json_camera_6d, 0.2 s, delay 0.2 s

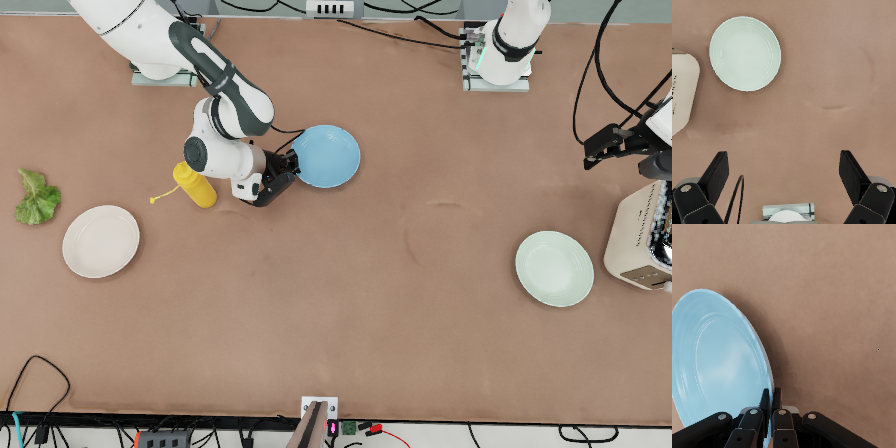R -113 -149 1124, 50 -1 87, -72 55 42, 6. L 466 -95 678, -1 32 95, -100 -9 2, 88. Camera 1051, 0 -32 -95
{"right": {"position": [-0.113, -0.149, 1.124], "rotation": [0.483, 0.835, -0.265, -0.721, 0.551, 0.421], "gripper": 0.006}, "left": {"position": [0.466, -0.095, 0.678], "rotation": [-0.096, 0.943, -0.317, -0.995, -0.093, 0.025], "gripper": 0.088}}

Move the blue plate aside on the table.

{"right": {"position": [-0.114, -0.151, 1.123], "rotation": [0.484, 0.835, -0.262, -0.723, 0.550, 0.419], "gripper": 0.000}, "left": {"position": [0.466, -0.095, 0.678], "rotation": [-0.096, 0.943, -0.317, -0.995, -0.093, 0.025], "gripper": 0.088}}
